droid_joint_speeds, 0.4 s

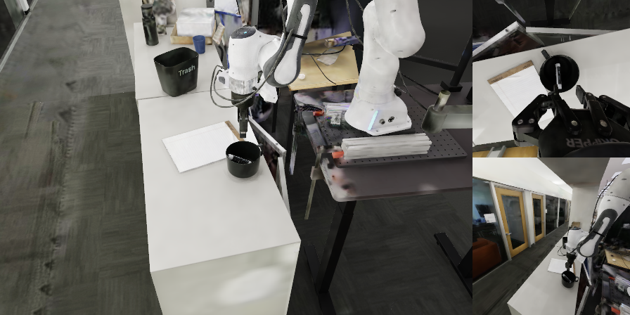R joints 0 15 3 -148 -3 163 9, 438 28 188, 0 1 -100, 8 100 1, 41. Camera 560 1007 957, -7 -74 -67, -99 10 0

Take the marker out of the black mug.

[0.01, 0.12, -0.02, 0.03, -0.01, 0.09, 0.01, 0.52]
